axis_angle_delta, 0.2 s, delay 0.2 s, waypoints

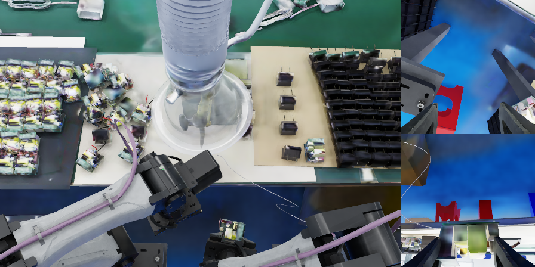R 42 -24 50, 59 -13 -80, 20 98 -1, 44. L 85 102 108, 0 -1 -100, 46 -89 1, 52. Camera -86 44 909, 41 0 -91, 1 -100 0

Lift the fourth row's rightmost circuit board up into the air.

right position: 4.4 -9.9 2.3; rotation: 0.17 0.36 -0.92 27.2; gripper: 3.2
left position: 4.0 9.9 0.4; rotation: 0.04 0.03 1.00 32.3; gripper: 5.0
